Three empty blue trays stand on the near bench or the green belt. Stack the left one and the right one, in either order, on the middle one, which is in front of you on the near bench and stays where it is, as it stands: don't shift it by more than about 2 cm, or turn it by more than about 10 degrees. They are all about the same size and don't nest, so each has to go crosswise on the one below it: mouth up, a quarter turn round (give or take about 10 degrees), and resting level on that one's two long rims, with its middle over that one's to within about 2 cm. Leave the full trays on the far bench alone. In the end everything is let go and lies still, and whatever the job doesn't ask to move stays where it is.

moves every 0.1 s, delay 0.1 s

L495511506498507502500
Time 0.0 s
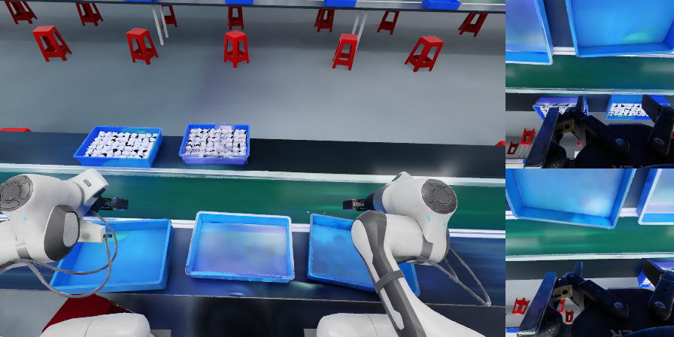C548 R591672359499587549400498501088e577632209 L391670358499587549400500499087e408631210

L490522512496514503500
L485532518494521504500
L483537524492524505500
L483539527492525505500
L484538528492526506500
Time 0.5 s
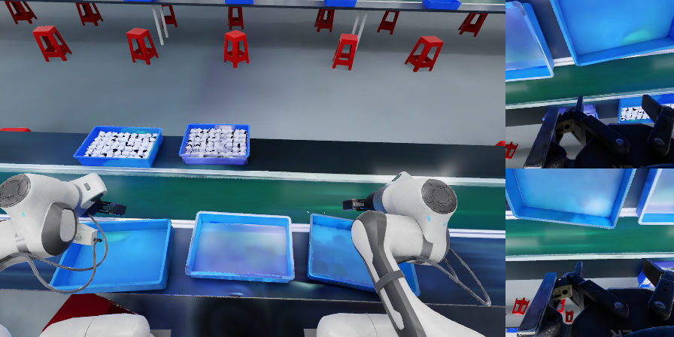C548 R591672359499587549400498501088e577632209 L387681361505590542402496520087e403625216

L482535529492526506494
L481532529492525507494
L479531529492525507492
L479531529492525507500
L478532529492525507500
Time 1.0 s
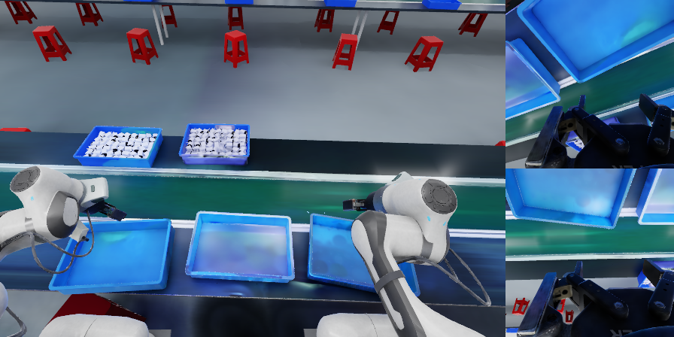C548 R591672359499587549400498501088e577632209 L381697369513595529415495553079e393614235

L478533529492525508500
L477534530492526508500
L477534530492526508500
L476535530492525508494
L477535530493525508494
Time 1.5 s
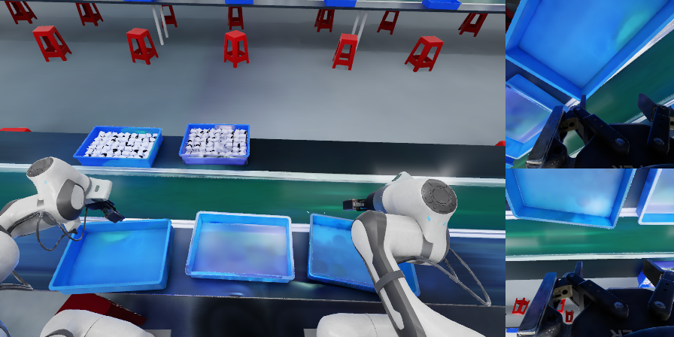C548 R591672359499587549400498501088e577632209 L375709376513598517434495575079e390608254

L479535529493525507492
L481536529493525506500
L482536528492525506500
L481537528492524506500
L486526523495517505500
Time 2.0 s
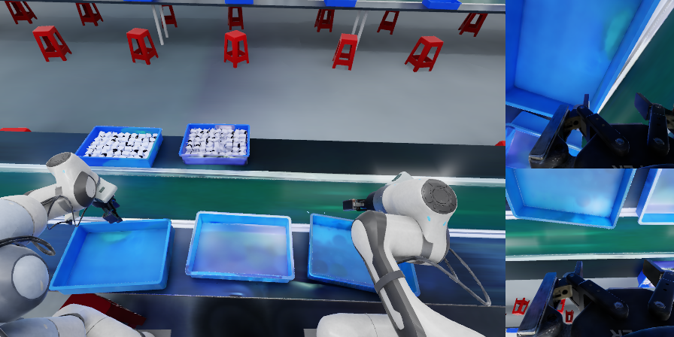C548 R591672359499587549400498501088e577632209 L368723382509599504461499592071e393605276

L487525520495516504500
L489523518496515504500
L490522516496515503500
L492515513497511502500
L494514512498510502494
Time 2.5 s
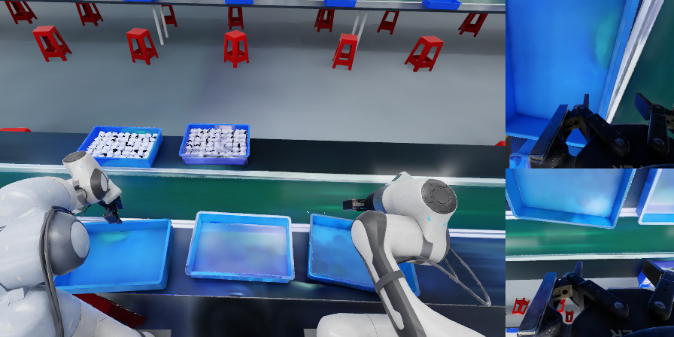C548 R591672359499587549400498501088e577632209 L365733386504600496479504598071e400607292

L496512510498509501494
L497511509499508501495
L498511509499507501500
L499510509499507501500
L500510509499507501500
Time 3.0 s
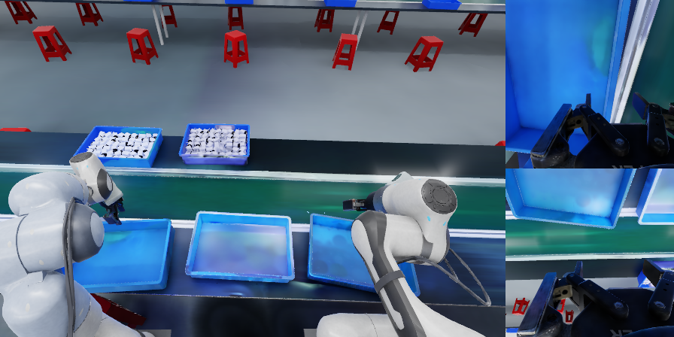C548 R591672359499587549400498501088e577632209 L363737387502600493487507599065e402609298

L499510509500507500500
L499509509500506500500
L498506508500504500500
L498503508
L499501508
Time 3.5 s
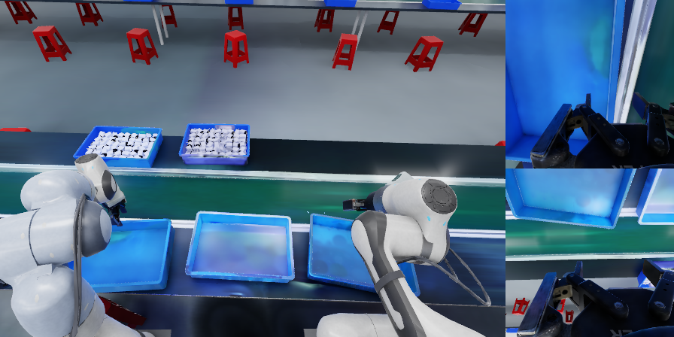C548 R591672359499587549400498501088e577632209 L363740387500600491493509599065e404610301

L499500508
L500500507
L499500507
L499500506
L499501504
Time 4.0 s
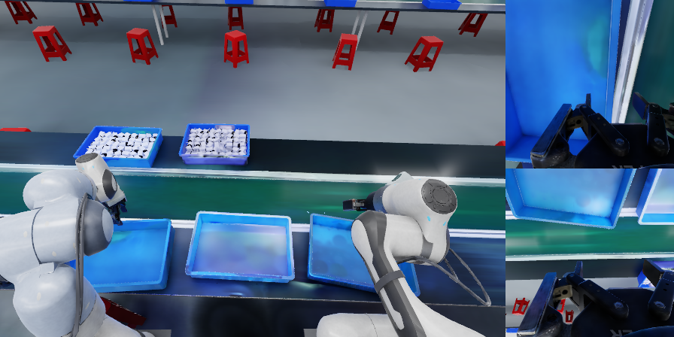C548 R591672359499587549400498501088e577632209 L363740389500600492494508599065e404610302

L499501502
hold
hold
hold
hold
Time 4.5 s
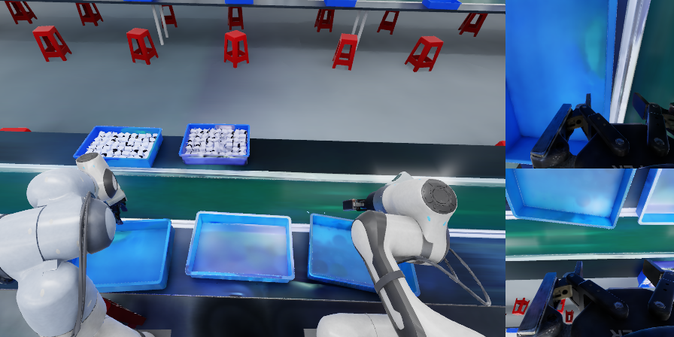C548 R591672359499587549400498501088e577632209 L363740389500600492494508599065e405611304

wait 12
L501512498
L502526497
L501539495
L499550493500501502500
L497552493
L496550494499501503500
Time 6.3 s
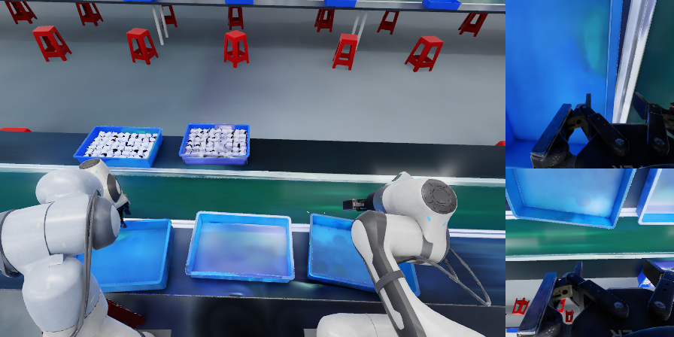C548 R591672359499587549400498501088e577632209 L365750388502600493494507600065e406613308

L495540495499501502482
L495532496499501502482
L494520497499500502467
L495512499500500502482
L495506500500500502485
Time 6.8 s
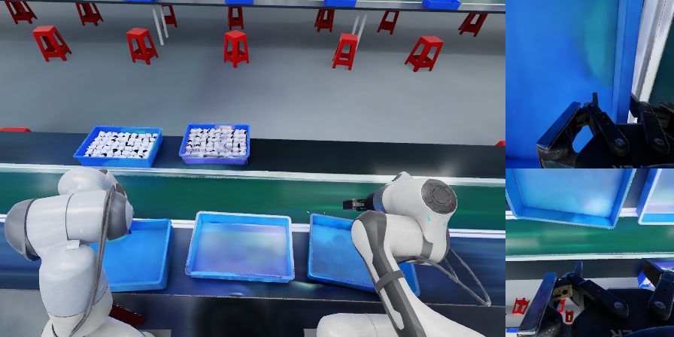C548 R591672359499587549400498501088e577632209 L365761387502600492495508600034e408617315

L496504501
L496504500
L496504500
L496504500
L497504499
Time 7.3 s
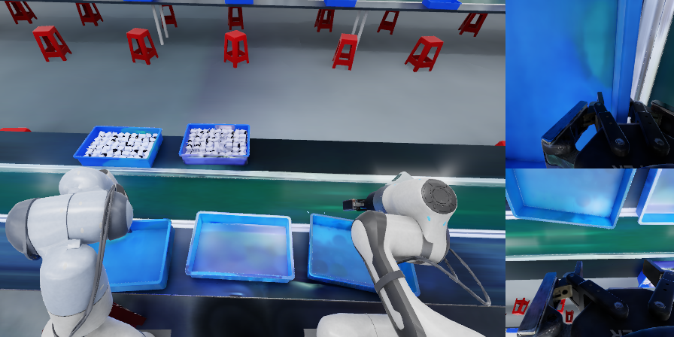C548 R591672359499587549400498501088e577632209 L365761387501600492495508600032e408618315

L498504499
L499502499
L499501500
L500499501500500500467
L500497501500500499467
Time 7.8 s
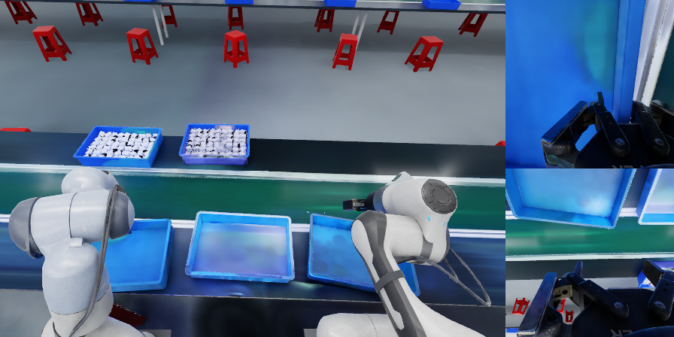C548 R591672359499587549400498501088e577632209 L364762387500600492495508600032e408618316

L501495501500500499467
L501493501500500499483
L501490499500500499490
L501487499500500499490
L501473499500500499490
L501459499
L501437499
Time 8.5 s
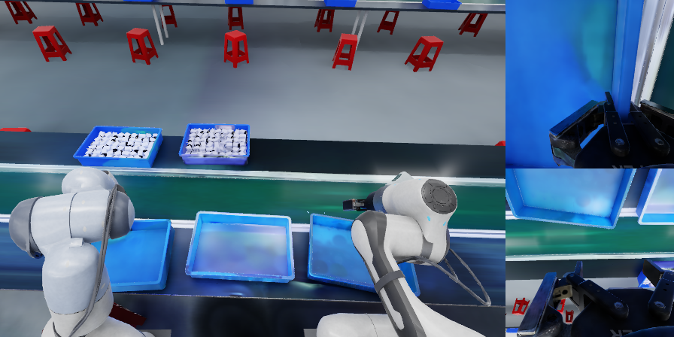C548 R591672359499587549400498501088e577632209 L363761388499600493495507600009e407617314

L504417497
L507426495
L509421492500499496490
L508420489499499497490
L506437489
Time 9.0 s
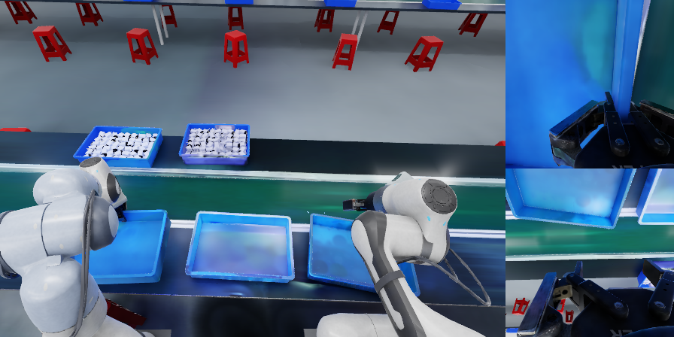C548 R591672359499587549400498501088e577632209 L363741389499600493496507600009e404611304

L505453491
L504469491
L502479491
L502483491
L503483493
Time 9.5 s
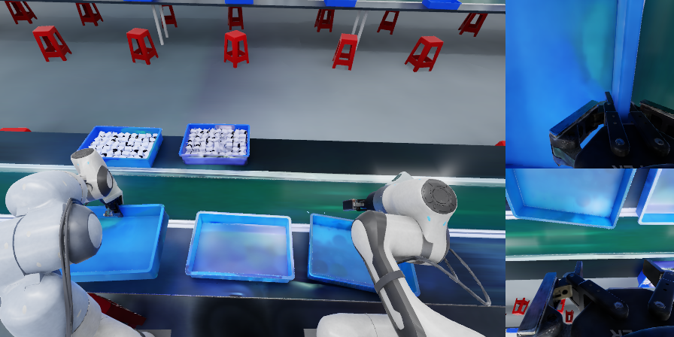C548 R591672359499587549400498501088e577632209 L364733388500600493495507600009e401608296

L503485495
L502489498
L500494499
hold
L499503501
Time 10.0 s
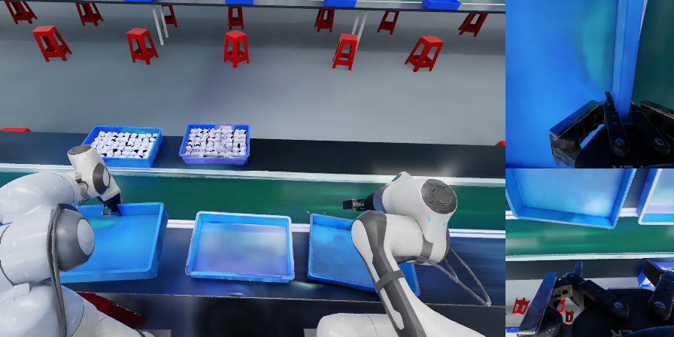C548 R591672359499587549400498501088e577631209 L364729387501600492494508600009e400607292

L500504501
L500504501
R504507504498505501500 L506504506500496501490
R508514508497511502500 L512504510500492501490
R512521512495515503500 L522503517500485501490
R514524515495518503500 L530503523500480501490
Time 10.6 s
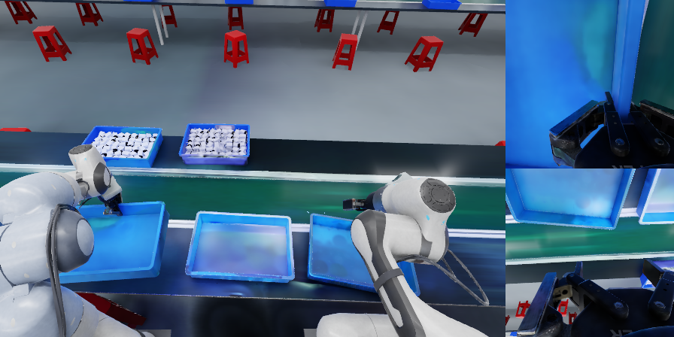C548 R593675361501588547401496510088e575628212 L368728388501600492486508599009e401607293

R515525517494519502500 L537503526500475500490
R515525517494519502500 L541503528500473500490
R515524517495519503500 L544504525500472499490
R515522517495519503500 L545505523500472499490
R514520517495519503495 L546505518500472498490
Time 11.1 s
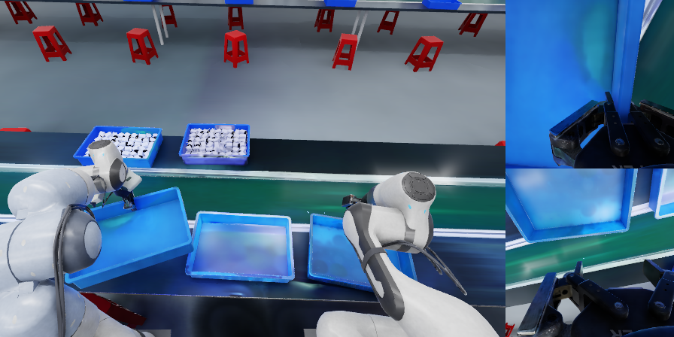C548 R597685365507591540405494531088e570621221 L381728394500600493457506590009e404607294

R514519518495518503495 L548504514500472498490
R514518519495518504495 L549503510501473497490
R514518520495519504500 L550503506501473497490
R514519520495519504500 L551502502502474497490
R513519521495519504500 L551502497502475496490
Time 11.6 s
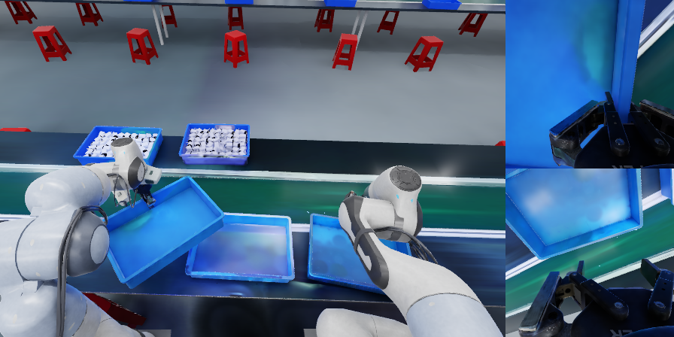C548 R603694369512594530416494554083e567613235 L400728396500600492427505568009e407608295

R513520521495518504500 L551502492503476496490
R513520521495518504500 L551500487503478495490
R513520521495519504500 L550498482504479495490
R513520521495519504500 L549496478504480495490
R514520521495519504494 L546494475504481495490
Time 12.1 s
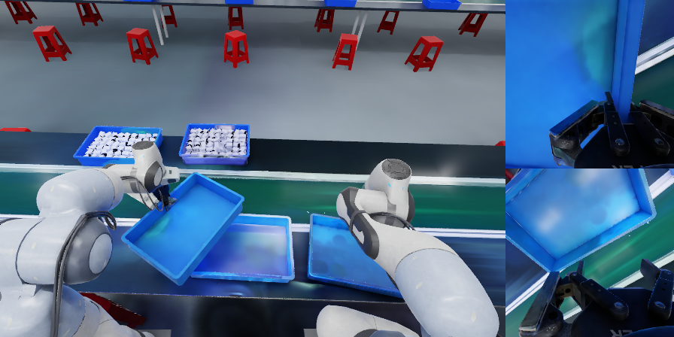C548 R607702374514597521429494571083e568607249 L416730393501600492412504547009e408607293

R514520521495518503494 L545493473505482495490
R514520521495518503494 L543493471505483495490
R515520521495518503500 L543493469505483495490
R515520520495518503500 L543493468505484495490
R516521520494518503500 L542493469505484495490
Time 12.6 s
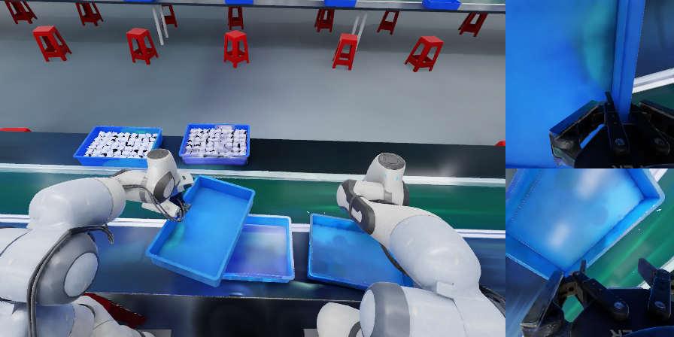C548 R611711379512598513448496585077e571604264 L431730382501600493404502526009e406605286

R516521519494518502500 L542493470505484495490
R516521518493518502500 L542492470505484495490
R515521517493518502500 L543493473505486495490
R515521516493518502500 L545493475505488495490
R515522515493518502494 L546496481505492494490
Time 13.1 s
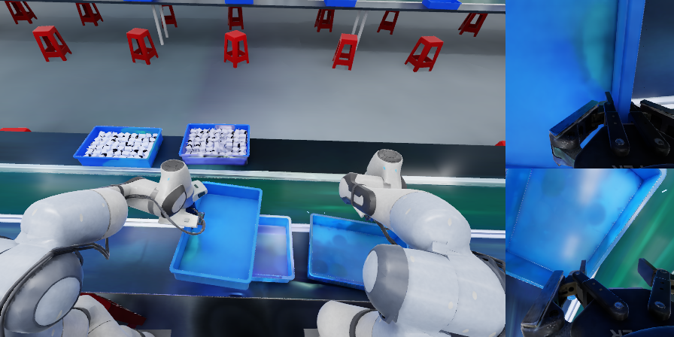C548 R616720384509599504468499595077e577604278 L445730370500600494400501508009e405604280

R515522515493518502494 L547499485505495494490
R514522514493518502494 L543505490505497494490
R514523514493518502500 L540510493505498494490
R514523513493518502500 L530516498504498494490
R513524512493518502500 L522521502503498494490
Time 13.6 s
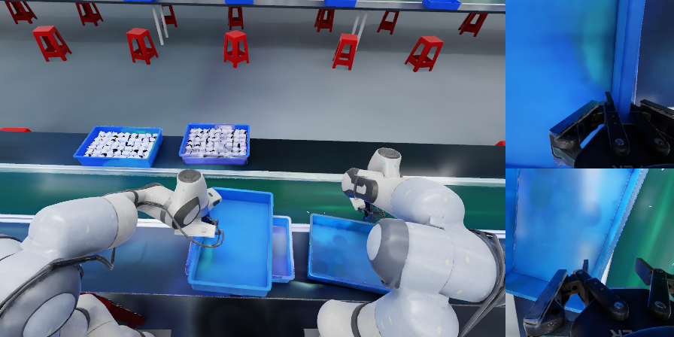C548 R620729388505600495491505599071e583607291 L457732364500600496400500506009e407604279

R511516509494513501500 L515517506503497494490
R509515508495512501500 L513515508502497493490
R508513506495511501500 L513511508502497493490
R507512504495511501500 L512509507502497493490
R506508503496508501500 L511508506502498493490
